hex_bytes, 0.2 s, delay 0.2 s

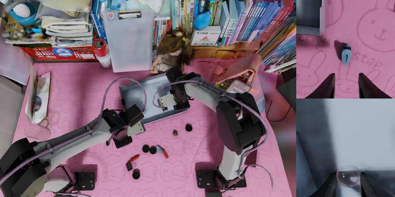R 145 805 286, 1 100 0, -25 0 97, 27. L -107 759 124, -1 100 0, 41 1 -91, 26. Camera 822, 0 93 37, 100 0 0

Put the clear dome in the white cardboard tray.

7FE8048047F48018068E880F7FB89B7F2811834B80
